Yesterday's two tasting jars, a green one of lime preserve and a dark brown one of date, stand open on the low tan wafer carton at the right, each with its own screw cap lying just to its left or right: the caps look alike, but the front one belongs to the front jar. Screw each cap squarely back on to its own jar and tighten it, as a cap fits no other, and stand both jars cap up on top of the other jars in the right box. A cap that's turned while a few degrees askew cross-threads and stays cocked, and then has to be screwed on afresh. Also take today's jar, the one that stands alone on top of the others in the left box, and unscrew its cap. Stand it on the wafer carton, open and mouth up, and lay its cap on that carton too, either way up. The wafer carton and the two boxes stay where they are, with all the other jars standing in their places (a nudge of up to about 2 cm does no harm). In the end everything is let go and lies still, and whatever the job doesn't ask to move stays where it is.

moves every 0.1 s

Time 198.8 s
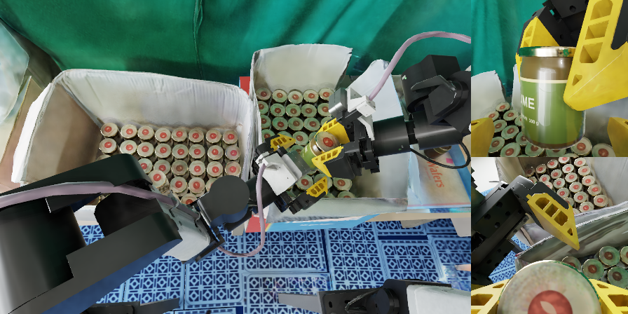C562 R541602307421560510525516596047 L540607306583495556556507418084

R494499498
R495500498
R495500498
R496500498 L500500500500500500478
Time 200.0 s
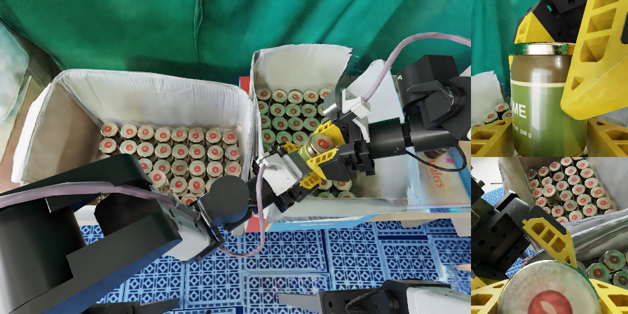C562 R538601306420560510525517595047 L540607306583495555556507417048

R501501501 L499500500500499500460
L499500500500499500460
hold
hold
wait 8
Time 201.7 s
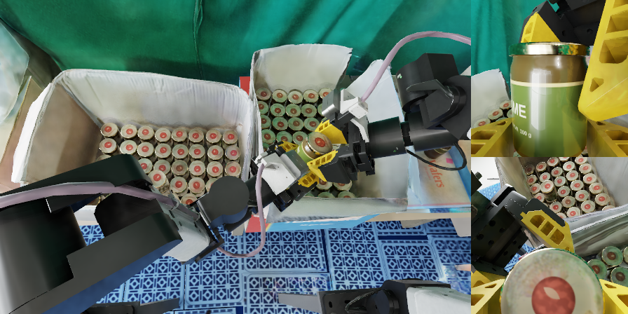C562 R539602306422562511526516595055 L539607307581496558559507419048

L503498497500503500490
R498499499 L504498496500504500490
R498499499 L504498496500504500490
R498499499 L504498496500503500490
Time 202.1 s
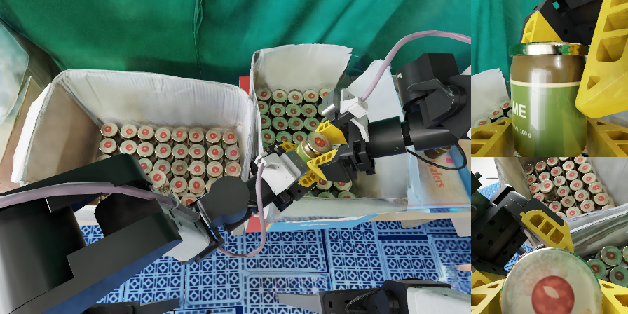C562 R539602306422562511526515595054 L539608307581496558558507419048

R498499499500500502511 L503498497500503500490
R498499499500500502511 L502497498
R499499499500500502506 L502496499
L501496500
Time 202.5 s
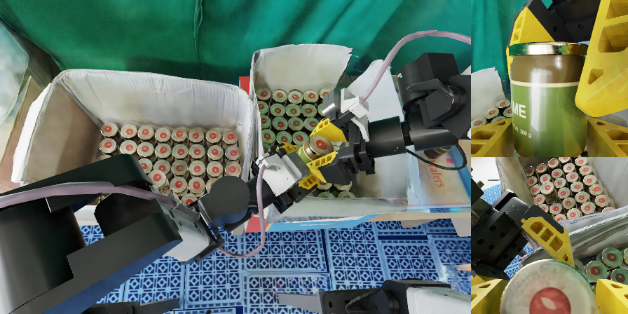C562 R539601306422561511525516595064 L540608306583497556556507418048

L501495500
L500495501
R502499499500496494500 L500495501
R503497499501492488500 L500495501
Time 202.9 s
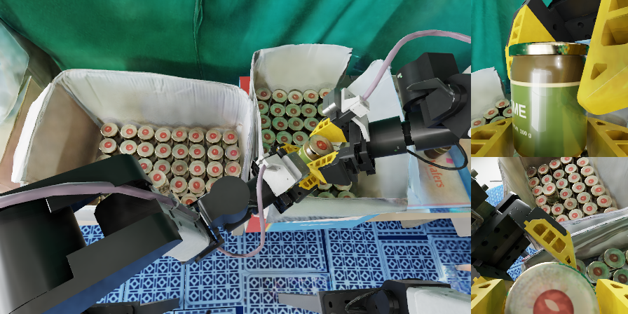C562 R538600305422562509524517595064 L540608306583497556556507417048

R505495502503488482500 L500495501
R506496505506486478500 L500496501
R508498505506485476500 L500497501
R510500504506485475500
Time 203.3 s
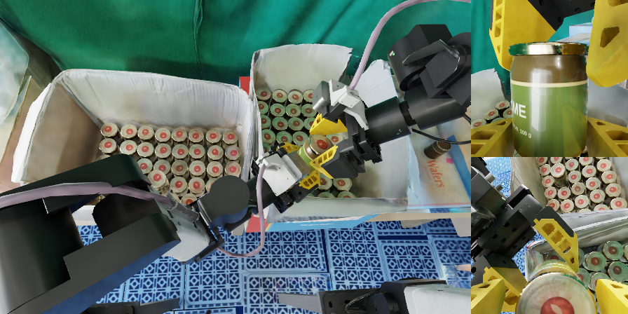C562 R538597306433574500514513598064 L540608306583497556556507417048

R511500504506485475500
R512500504505485475500
R512499505505486475500
R513499505505486475500
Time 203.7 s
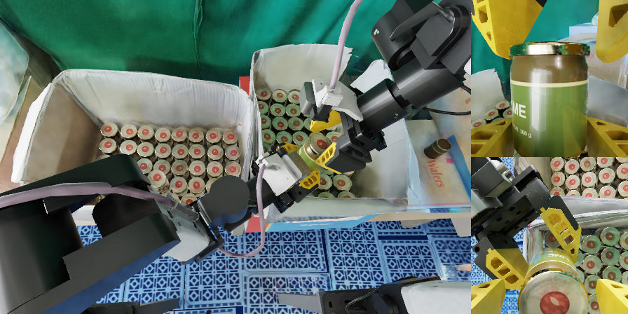C562 R539594306450587493502509600064 L540607306583497556556507417048

R513498504505485475500
R514498505505485475500
R512500506506484481500
R511502505507484488500
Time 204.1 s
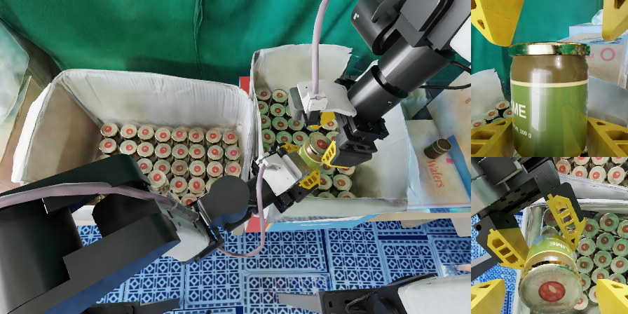C562 R540592306468594491489506599064 L540607306583497556556507417048

R510503504505488492500
R508502502503491494500
R506502502502494495500
R505501502502496495500
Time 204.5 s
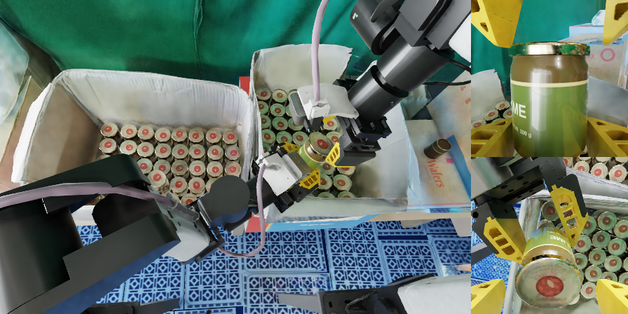C562 R541593307471595491482503598064 L540607306583496556556507417048

R504501502501497496500
R504501502501497496500
R503501501501498497500
R503501501
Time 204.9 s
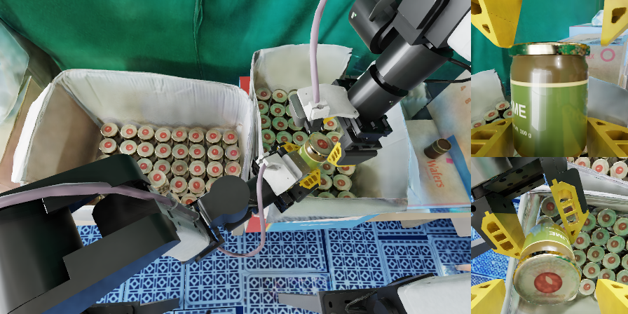C562 R542593307473596492480503598064 L540607306583496556556507417048

hold
hold
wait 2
R499503500499500500500
R498506500498500500500
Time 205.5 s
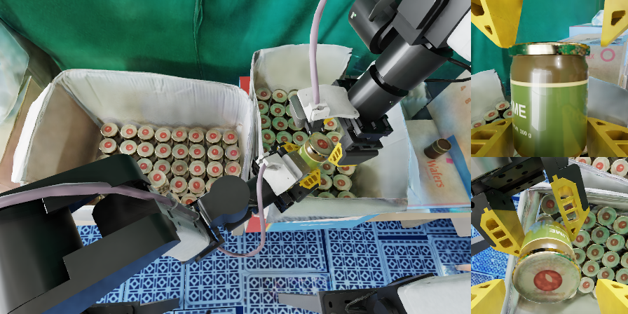C562 R542593307474596492480503598064 L540607306583496556556507417048

R498508500497500500500
R498508500497500500500
R498508499
R498508499
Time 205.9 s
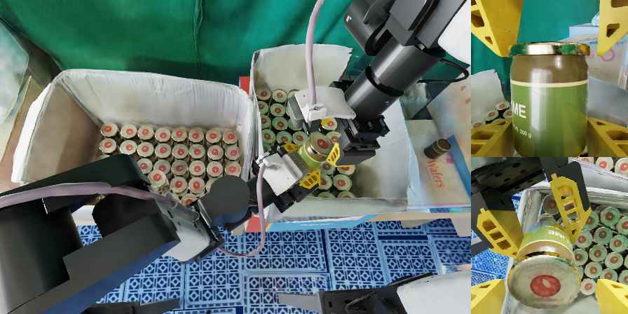C562 R542595308475596490480505598064 L540607306583496556556507417048

R498507497
R499507497
R499507497498500500495
R499507497498500500495
R499507497
R499507497
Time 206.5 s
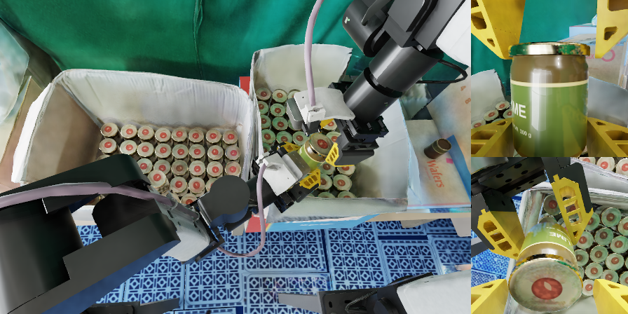C562 R542595307475596489479506598060 L540607306583496556556507417048

R499505498
R499503499
R499502499500500501495
R499502499500500501495
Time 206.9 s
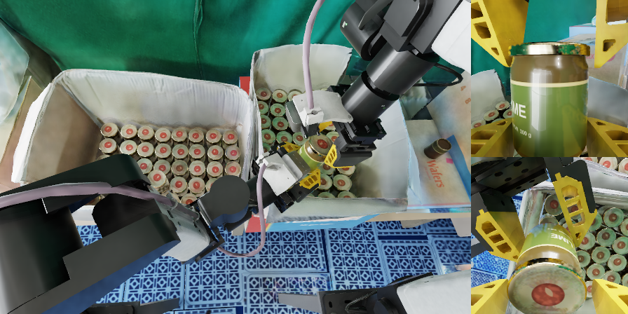C562 R542597307475596488479506598056 L540607306583496556556507417048

R499500499500500501490
R499498500500500501490
R499498500500500501490
R499498500500500501490
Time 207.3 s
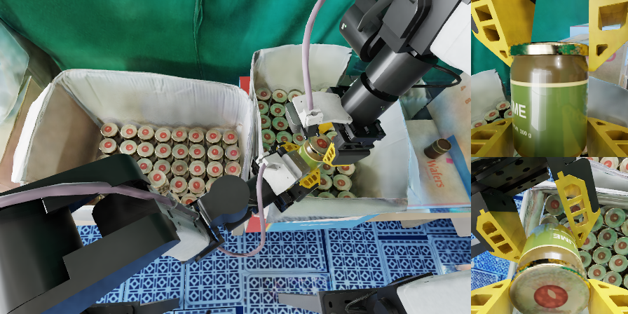C562 R542597307475596488479507598048 L540607306583496556556507418048

R499498500500500501495
R499498500500500501495
R499498500500500501495
R499498500500500501505
R499498501
R499498501
R499498501
R499498501
R499498501
R499498502
R499498501
